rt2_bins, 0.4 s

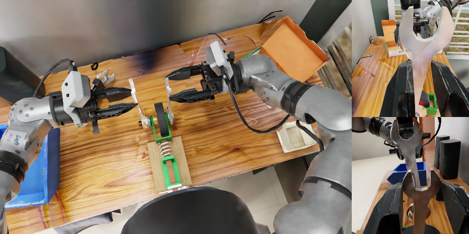R 310 -40 186, 6 100 3, 99 -5 -13, 39. L 302 43 201, -2 -99 -12, -100 2 5, 20. Camera 87 15 698, 30 -8 -95, -27 -96 0

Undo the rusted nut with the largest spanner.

0 136 127 127 129 143 128 255 128 128 128 128 128 128 255
